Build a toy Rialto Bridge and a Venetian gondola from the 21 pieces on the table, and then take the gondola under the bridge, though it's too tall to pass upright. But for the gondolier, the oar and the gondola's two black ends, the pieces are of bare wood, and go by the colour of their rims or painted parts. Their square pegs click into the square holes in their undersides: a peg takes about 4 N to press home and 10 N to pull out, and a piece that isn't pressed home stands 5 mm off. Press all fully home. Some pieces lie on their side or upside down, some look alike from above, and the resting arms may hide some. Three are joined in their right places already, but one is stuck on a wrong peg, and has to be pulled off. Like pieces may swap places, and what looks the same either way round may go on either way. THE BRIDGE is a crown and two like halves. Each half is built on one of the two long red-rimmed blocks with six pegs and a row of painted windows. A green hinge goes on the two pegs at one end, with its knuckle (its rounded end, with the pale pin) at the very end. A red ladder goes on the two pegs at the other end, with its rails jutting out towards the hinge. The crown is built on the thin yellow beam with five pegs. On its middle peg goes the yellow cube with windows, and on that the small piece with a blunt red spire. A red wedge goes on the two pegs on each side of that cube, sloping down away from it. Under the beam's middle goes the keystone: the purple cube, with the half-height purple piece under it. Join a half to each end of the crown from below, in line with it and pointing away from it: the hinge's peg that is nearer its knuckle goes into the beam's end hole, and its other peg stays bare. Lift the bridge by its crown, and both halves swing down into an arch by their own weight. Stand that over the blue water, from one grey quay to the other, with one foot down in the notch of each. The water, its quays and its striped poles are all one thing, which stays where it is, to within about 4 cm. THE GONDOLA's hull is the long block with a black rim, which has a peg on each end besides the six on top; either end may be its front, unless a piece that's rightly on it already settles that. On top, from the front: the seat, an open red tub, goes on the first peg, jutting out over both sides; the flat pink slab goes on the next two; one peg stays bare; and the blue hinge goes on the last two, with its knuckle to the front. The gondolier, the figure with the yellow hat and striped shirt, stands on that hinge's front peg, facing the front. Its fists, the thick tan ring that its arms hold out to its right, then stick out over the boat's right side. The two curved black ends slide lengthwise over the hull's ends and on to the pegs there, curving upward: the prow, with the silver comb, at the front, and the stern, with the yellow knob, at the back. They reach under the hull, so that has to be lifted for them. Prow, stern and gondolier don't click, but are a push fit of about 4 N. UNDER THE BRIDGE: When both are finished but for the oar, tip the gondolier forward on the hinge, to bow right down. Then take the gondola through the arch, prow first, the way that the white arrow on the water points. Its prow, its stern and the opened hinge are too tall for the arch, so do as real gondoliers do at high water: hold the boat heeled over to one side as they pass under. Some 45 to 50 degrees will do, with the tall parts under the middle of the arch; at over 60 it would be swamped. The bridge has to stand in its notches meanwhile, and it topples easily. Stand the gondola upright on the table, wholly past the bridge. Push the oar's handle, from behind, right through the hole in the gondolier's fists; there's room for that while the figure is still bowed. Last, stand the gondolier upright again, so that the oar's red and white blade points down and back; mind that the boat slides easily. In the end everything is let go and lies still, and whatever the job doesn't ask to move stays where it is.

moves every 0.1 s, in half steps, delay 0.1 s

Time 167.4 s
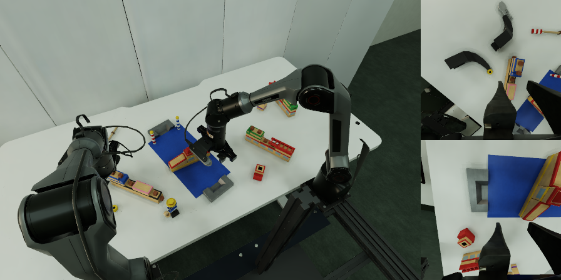C551 R510683379504599515430492571057 L425666350481597514521490597050

R651518448566450450500
R634512455562456457500
R620508461557460463500
R587504475543472471500
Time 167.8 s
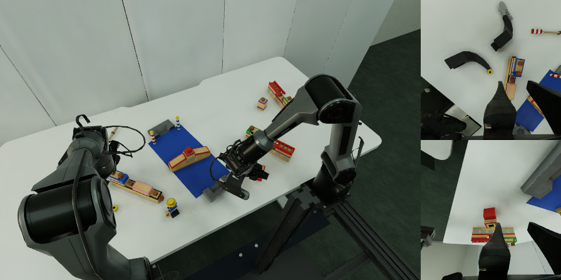C551 R534688369521584550411496545057 L425666350481597514521490597050

R566502484532480479500
R535496494520488488500
R519492503512494495500
R508490507508498498500
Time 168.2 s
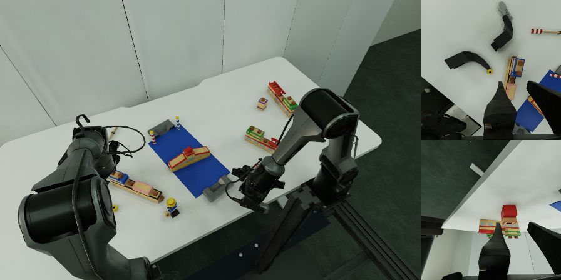C551 R544689366523574564406500534057 L425666350481597514521490597050

R507490508507498499500
R505490507507498499500
R505492507507498499500
R505492507505498498500
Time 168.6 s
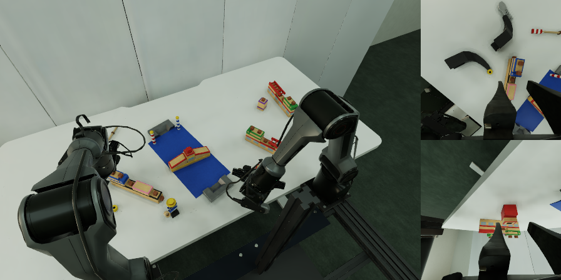C551 R544689366523573564406500534057 L425666350481597514521490597050

R506492506505498498500
R506492506505498498500
R506492506505498498500
R506492506505498498500
R506492506505498498500
R505492507
R502494505
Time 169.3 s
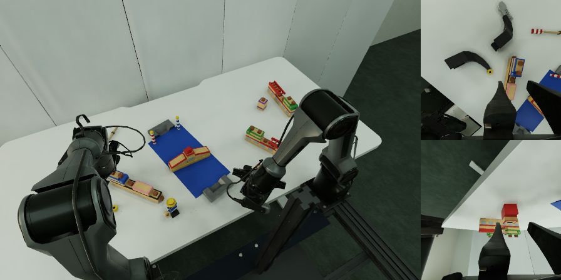C551 R545688366523572566406500534057 L425666350481597514521490597050

R501496503
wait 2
R500500504
R500504512
R502516522
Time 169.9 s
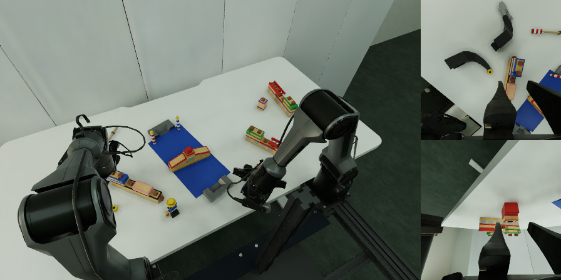C551 R545688367523571566406500533057 L425666350481597514521490597050

R504526530
R507538538
R507544541499500502500
R506540535
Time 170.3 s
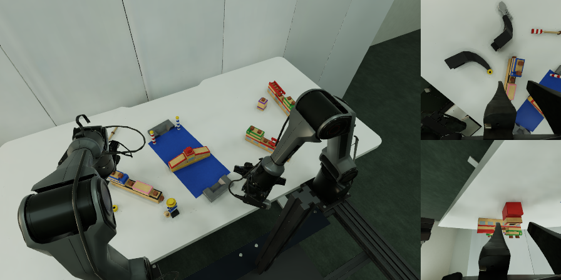C551 R546692372523570567406500533057 L425666350481597514521490597050

R505536528
R502526517
R501518510
R502512505497502501460
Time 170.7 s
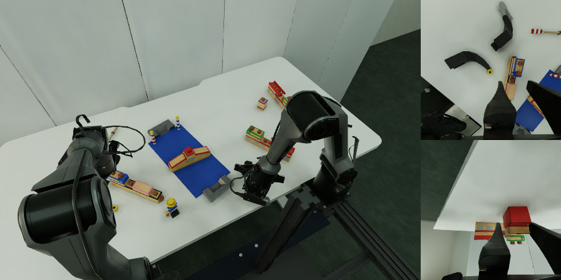C551 R547696376522570567405499532057 L425666350481597514521490597050

R501508503497502501460
R502506501497502501460
R500506500497502501469
R500506500497502501469
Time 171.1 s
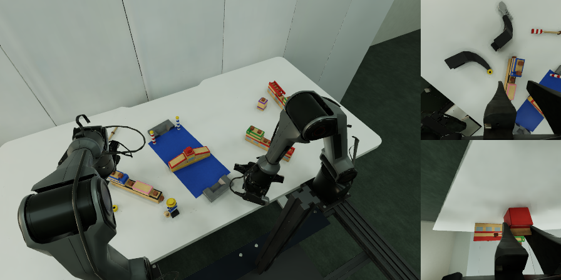C551 R546697376522570567405499533031 L425666350481597514521490597050

R500506500497502501469
R500498500
R500488500496502503490
R494472499490504515490
R489456496485504528490
R477448492474508547490
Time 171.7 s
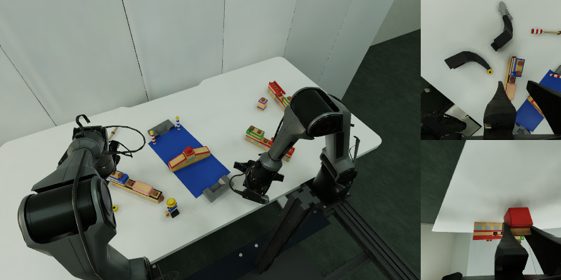C551 R545694376519573566406495533031 L425666350481597514521490597050

R466444488464510562490
R452442483455510578490 L513490500505508498500
R443440480452510588490 L526482503509516496500
R433434477451510594490 L558460507522534489525
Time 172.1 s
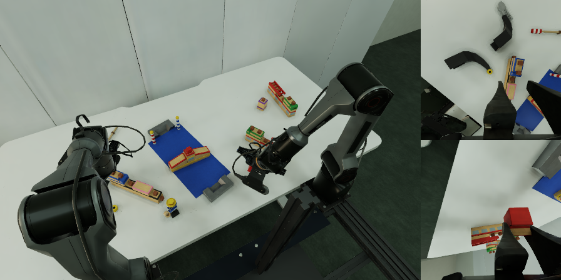C551 R540683375489588547416467543031 L426665349483597516523489597050

R424424477450508596490 L584442509531548485525
R409406480451506598490 L615420515543564480512
R397390480453502602490 L635408517551574478500
R392378473446496598490 L648400517555582475500
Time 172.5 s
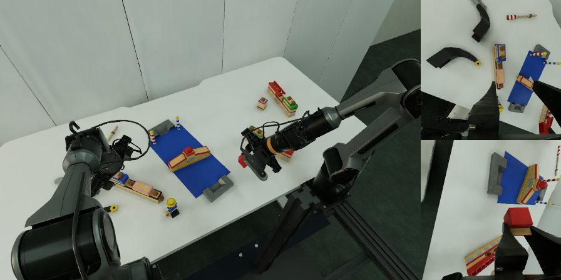C551 R530673373452583529440445558031 L439656351498594535544470585074

R393374462441490591490 L653398515555584475500
R391364457435478585490 L655398512556586473500
R390352456433468582490 L656396510556586473500
R396356461440464572490 L648404508553580474500
